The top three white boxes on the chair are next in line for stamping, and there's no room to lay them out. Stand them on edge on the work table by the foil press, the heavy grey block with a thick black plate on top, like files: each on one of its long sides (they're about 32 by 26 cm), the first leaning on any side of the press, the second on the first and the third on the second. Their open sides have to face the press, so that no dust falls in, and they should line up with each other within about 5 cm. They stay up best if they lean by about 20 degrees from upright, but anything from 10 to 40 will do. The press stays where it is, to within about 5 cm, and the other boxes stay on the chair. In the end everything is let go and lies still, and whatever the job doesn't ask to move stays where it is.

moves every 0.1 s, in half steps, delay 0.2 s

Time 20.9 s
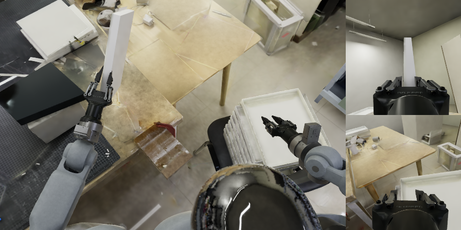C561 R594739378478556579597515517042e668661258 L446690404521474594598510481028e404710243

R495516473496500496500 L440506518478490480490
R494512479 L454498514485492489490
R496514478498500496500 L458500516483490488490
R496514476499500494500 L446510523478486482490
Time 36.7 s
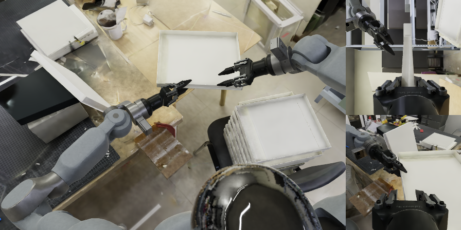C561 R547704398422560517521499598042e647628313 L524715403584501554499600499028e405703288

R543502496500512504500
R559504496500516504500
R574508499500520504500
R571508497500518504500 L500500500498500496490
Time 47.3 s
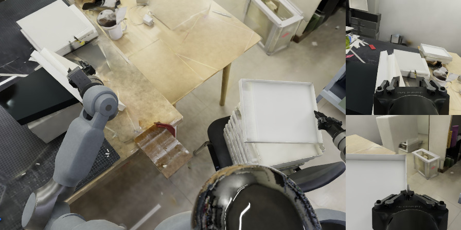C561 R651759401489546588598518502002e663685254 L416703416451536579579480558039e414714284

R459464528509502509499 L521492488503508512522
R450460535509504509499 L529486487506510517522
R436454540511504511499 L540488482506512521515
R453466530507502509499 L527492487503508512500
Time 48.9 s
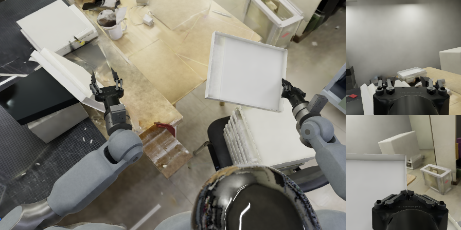C561 R615736426493534594595530497002e649711269 L447693402469502595593520530060e403707271

R439458528 L554502477504514518500
R443460529500496498499 L556502479504514520500
R437464530496496496499 L565502476506516525500
R447462525 L554504481504514520500
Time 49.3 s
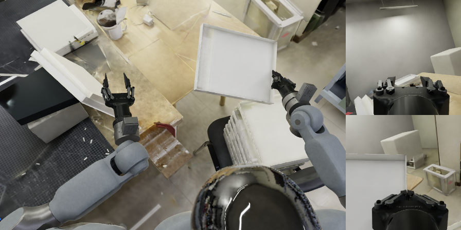C561 R604732431492537592596527497002e644715278 L459693398480494598592534521060e402706270

R446462523500494498499 L552506483504514520500
R441466524497494494499e492486558 L562504480508516525500
R452466523498496496499e501478550 L550510483504514518500
R454468520497494494499 L548512485504514520500
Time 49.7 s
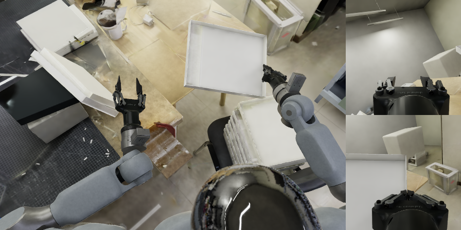C561 R592726436491541591597524500002e640716288 L473693393494487599586549512060e400704270

R452472519491492489499 L560508484507516527500
R456470516496494496499 L543514488502512518500
R458468516496494496499e505464549 L541516490504512520500
R452476515491494491499e506454559 L557516487507518529500
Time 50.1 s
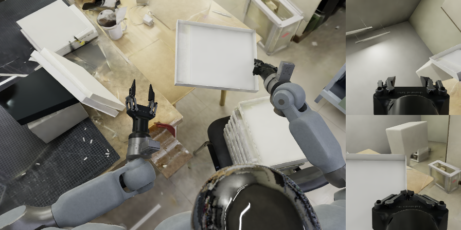C561 R584722439489546588598518502002e638711299 L483695390506483598579561506060e399702271

R456466516491492487499 L563530488507522533500
R459472510491490489499 L557526491507520531500
R463478508493490489499e498462544 L553530495507520531500
R465478509493492491499e508444545 L553528495509522531500
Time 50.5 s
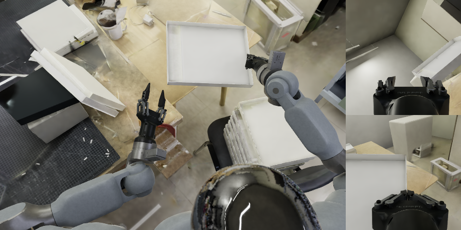C561 R577720441489553584599511506002e638706307 L495699387522481596566575499060e398699273

R480482504493494489499 L546530500507520531500
R488484503495494489499 L542530502507520531500e495488506
R490490499495496491499e518444524 L538528504509522531500e494486503
R492490499495496493499e516444522 L529530507507520531500
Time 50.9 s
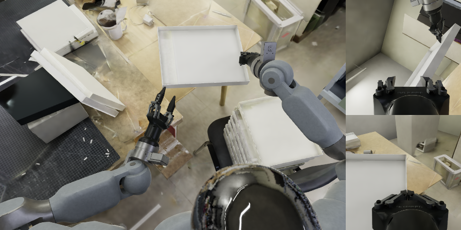C561 R571718441488560579599505511002e639696315 L508705386544484588544590495060e397696276

R498488502 L515518508504512518500
R498488502498498496499 L514514505504512517500
R494494499496498496499e509464513 L520518504506516523500
R492490501e511456511 L511514507506512519500
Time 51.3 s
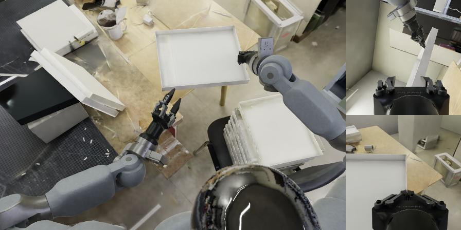C561 R571718441489563577599502513002e641689318 L512708387555488583531595494060e396693277

R500490502500498496499 L511512507506512517500
R500492500 L512514505504514518500
R496494500 L505510509504510517500
R496494500500498500499e511458507 L505508507505508513500
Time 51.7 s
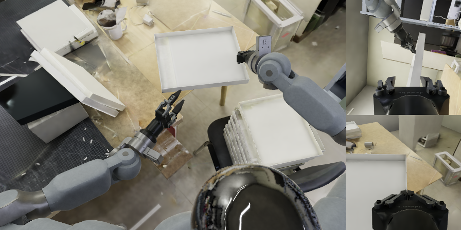C561 R570717441489564576599500514002e642683320 L516711388565493576516599496060e395690279

R496494500e513448509 L508508505505512515500
R504488504500500496499 L507506507504514518500
R498496500 L505504511504512518500
R492498499e507458507 L503504506505510513500
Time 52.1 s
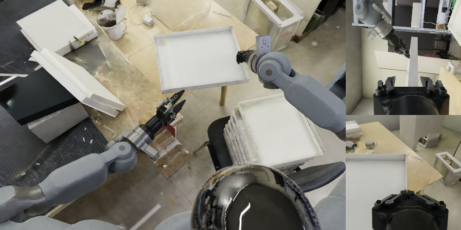C561 R570716441490564576599499514002e643678320 L517712388571498571506600498060e394688280

Re510456505 L500504504503504506500
R506498501 L498506504
hold
hold
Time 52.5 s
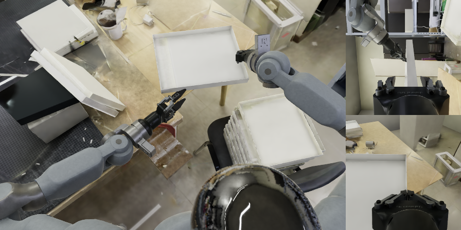C561 R569716441489564576599499515002e643675321 L518713389573500568500600499060e394686281

hold
hold
hold
hold
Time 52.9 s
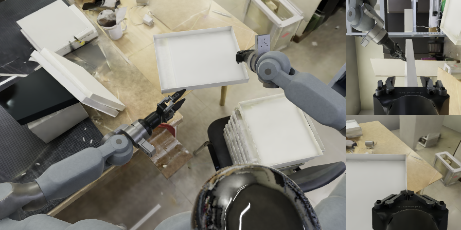C561 R569716441489564576599499514002e644674321 L518713389573500568500600500060e394686281

hold
hold
L520506520500502500496
L539514536
L541514538
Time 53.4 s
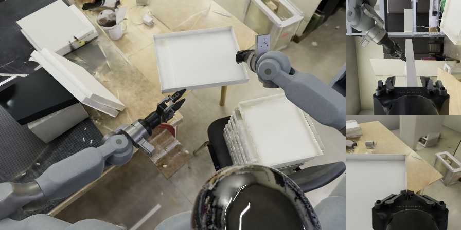C561 R569716441489564576599499514002e644674321 L519713391574501568500600500060e395687283

L529512533
L523504530
L520502524
L516500520e517520512
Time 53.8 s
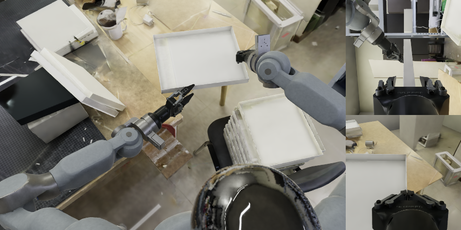C561 R569716441489564576599499514002e644674321 L528715398574500567500600500057e401693290

L513502515e513518507
L511500511
L509502509
L509498511
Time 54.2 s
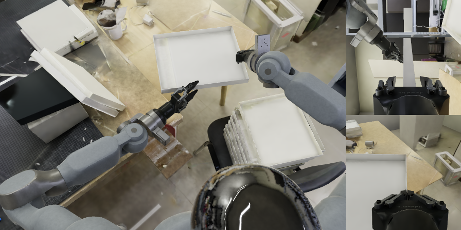C561 R569716441489564576599499514002e644674321 L531716400574501567500600499057e404696293

L507498511
L507498511
L505498507
L502498504502500500460
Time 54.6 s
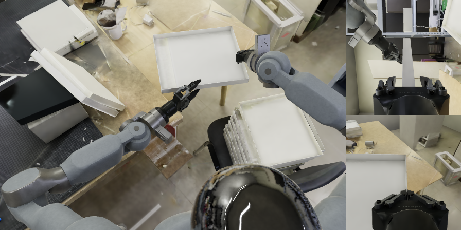C561 R569716441489564576599499514002e644674321 L532716402574501567500600499057e405696295

L498498502502500500460
L498498502500500500460
L500498500500500500473
L500498500500500500473
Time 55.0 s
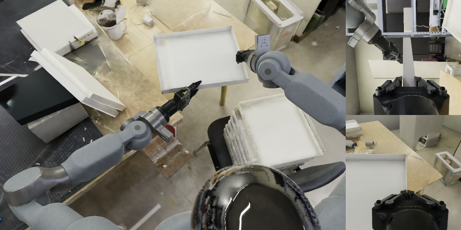C561 R569716441489564576599499514002e644674321 L532716403574500567499600500028e405697295

L500500500500500500473
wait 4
R500498500500498500540
R500498500500498500540
R502500500500500500534
R502504500500500500515
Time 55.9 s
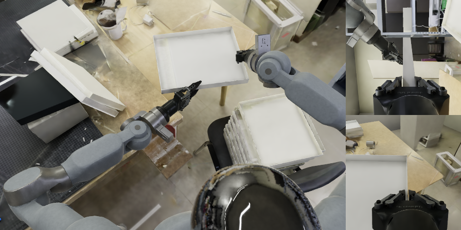C561 R569716441489564576599500515033e644674321 L532716403574501567499600500028e405697295

hold
hold
hold
hold
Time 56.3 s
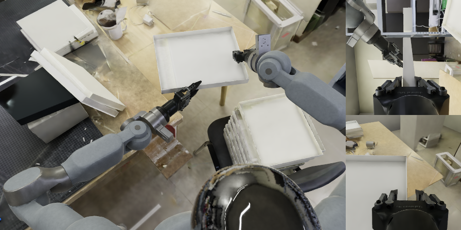C561 R569716441489564576599500515042e644673321 L532716403574500567499600500028e405697295

R500472500
R500440500
R498440504
R513452485510500501500e526460480
R532462463514500501500e549460452
R540458460516500500500
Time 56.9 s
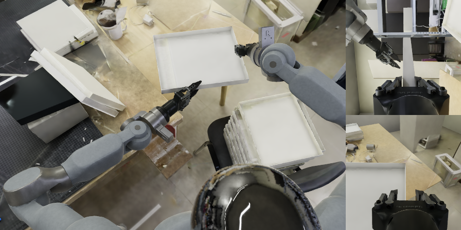C561 R572706439489561578599500514042e648669318 L532716403574500567499600500028e405697295

R537474453512498501500 L498498500498500496490
R539486446510498501500 L498498500499498492490
R548490444510500501500 L498500500499498490490
R526494462506498501500 L500502500499498494490
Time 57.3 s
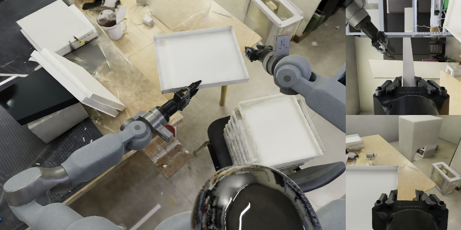C561 R580701431489555583599499514042e655666308 L532715403574499567502600500028e406697295

R528496463506498501500 L498498502497498490490
R536494455508498503500 L498494504496496483490
R550498445506500501500 L498498502496496482490
R528500463 L498500502497498490490
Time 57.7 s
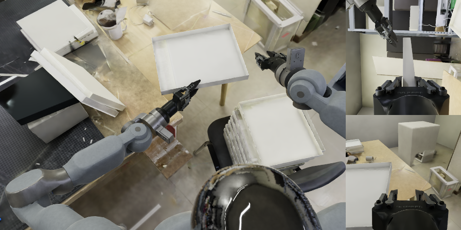C561 R588699423487550586599500515042e662664296 L532714403572494569510599498028e406699294

R528502463502500500500 L489494505496496482490
R537500453504498502500 L483484508493492467490
R531504467 L489496505494496479490
R518504478 L485490507492496479490
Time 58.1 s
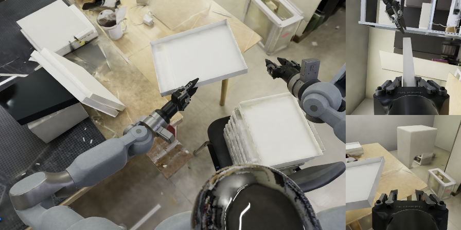C561 R596699414487547587599500515042e666661282 L529712404567484572527596496028e408703292

R512502477 L470476515491492469490
R512502483 L466474517489490465490
R501502492 L462474518487490465490e512530477
R496502498 L454466522487490467490e508526475
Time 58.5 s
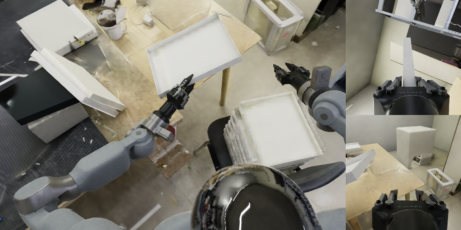C561 R599699411487547587599500515042e668660276 L523708408559476578547588491028e410707289

L452464521485490464490
L448460523487490467490
L448462521487490467490
L467476513492494479490
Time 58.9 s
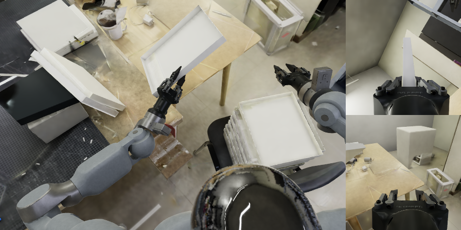C561 R599699411487547587599500515042e668660275 L513702412547473584565575488028e411711286

L467478511492494481490
L452474519486490475490
L460476516492492481490e505512486
L460476514492492481490e506514484
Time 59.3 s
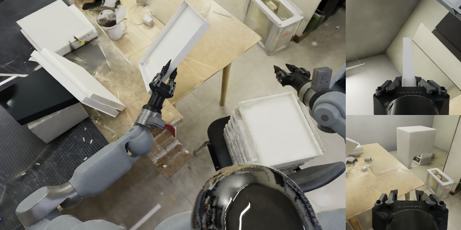C561 R599699411487547587599500515042e668660275 L503697417535472589579560487028e411712284

L450482519486490475490
L458478516490492481490
L456480516490492481490
L446484519486490477490
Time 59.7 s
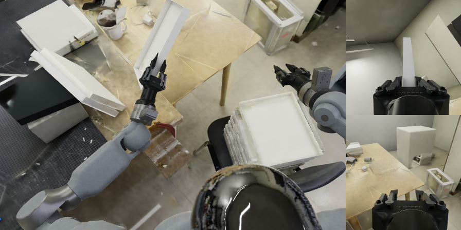C561 R599699411487547587599500515042e668660275 L494694421527475593587548488028e412713282

L452482515492492483490
L452484515490490483490e511514491
L442490520486488477490e515520491
L454488516490490481490
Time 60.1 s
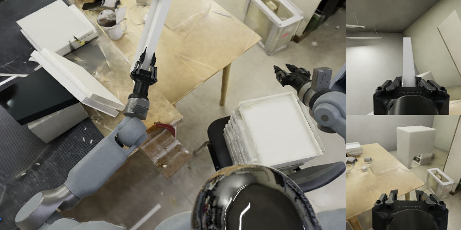C561 R599699411487547587599500515042e668660275 L483692425516481597593535491028e412714281

L452492515490490483490
L444496519486488477490
L452492515490488483490
L452496513490488483490
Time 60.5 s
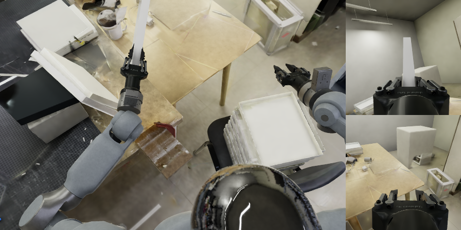C561 R599699411487547587599500515042e668660275 L471691429505489599598519497028e414716281

L444500517486486477490
L452496513490488483490e520516506
L452502513489488485490e523516508
L440514516486484479490
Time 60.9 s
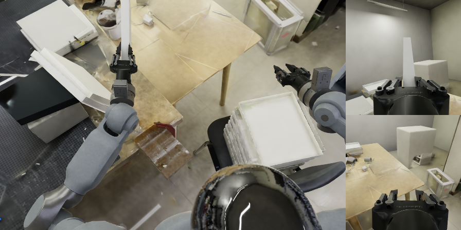C561 R599699411487547587599500515042e668660275 L460691432495497600600507505028e417718282

L452510513489488485490
L455510512490486483490
L443520513486482479490
L459512510489488485490e502492518
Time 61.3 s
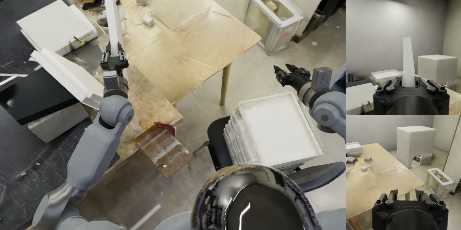C561 R599699411487547587599500515042e668660275 L448695435484510598598494517028e421720285

L457514508489486485490e498488522
L447522509486480481490
L441532508484476476490
L443532505484474476490
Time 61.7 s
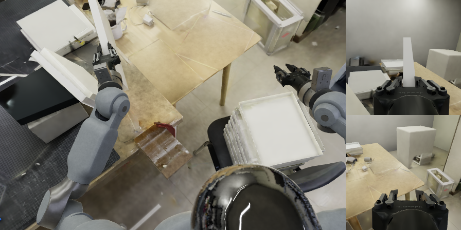C561 R599699411487547587599500515042e668660275 L437700437473523594594483531028e425721290

L450536501484474476490e513488535
L458532500486476479490e499478534
L470516501491484489490
L484518498493486489490
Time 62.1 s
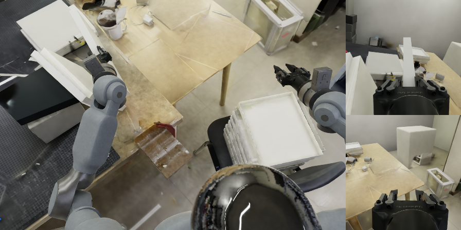C561 R599699411487547587599500515042e668660275 L427706436462536585584474548028e429721296

L484520496491486487490e504490520
L482516496493486487490e496484520
L482508498497488494490
L494512497495490493490
